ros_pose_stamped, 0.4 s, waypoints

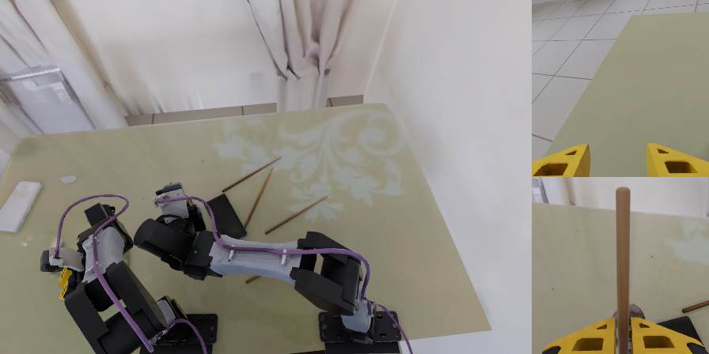R 264 212 200, 89 26 -38, 28 -96 0, 4. L 74 472 139, -51 78 -36, 86 44 -26, 28. Camera -93 -16 915, 51 2 -86, -1 -100 -2
right_pose: {position: {x: 0.2639, y: 0.2119, z: 0.1998}, orientation: {x: -0.822, y: -0.118, z: -0.552, w: 0.078}}
right_gripper: {position: 0.0037}
left_pose: {position: {x: 0.0745, y: 0.4717, z: 0.1391}, orientation: {x: -0.491, y: -0.662, z: -0.194, w: 0.531}}
left_gripper: {position: 0.0276}

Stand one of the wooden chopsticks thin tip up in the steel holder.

right_pose: {position: {x: 0.2602, y: 0.2059, z: 0.1871}, orientation: {x: -0.831, y: -0.135, z: -0.536, w: 0.062}}
right_gripper: {position: 0.0000}
left_pose: {position: {x: 0.0746, y: 0.4716, z: 0.1389}, orientation: {x: -0.492, y: -0.662, z: -0.194, w: 0.531}}
left_gripper: {position: 0.0282}
